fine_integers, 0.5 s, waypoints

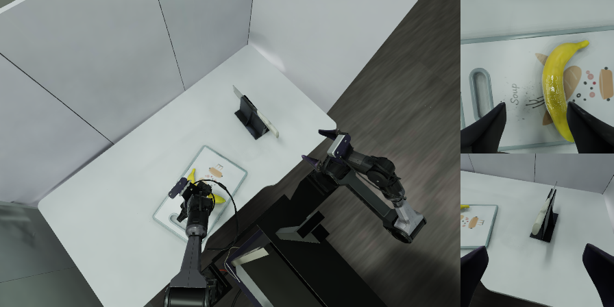R 112 -272 243, 86 20 -48, 26 -96 6, 99. L 253 153 117, 27 8 -96, 19 -98 -3, 65. Camera 75 134 1095, 22 -19 -96, -64 -77 0
11230,-27227,24347,-26042,-3941,-15619,9940,25320,15308,11651,-30398,-2915,-4352,6520

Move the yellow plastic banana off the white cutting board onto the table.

11231,-27228,24348,-26042,-3941,-15620,9940,26125,13103,9882,-30566,-3353,-3899,6436
